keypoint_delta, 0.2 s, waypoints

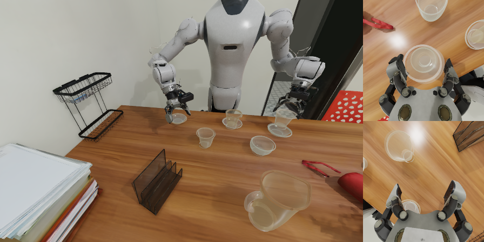R -22 426 604, 31 82 -48, -83 -1 -55, 114. L 520 433 625, -39 82 -41, -74 -2 67, 96. Camera 565, -2 58 81, 100 4 0

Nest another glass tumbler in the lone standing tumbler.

R474499504496501502504503506 L502498501530501471470499525
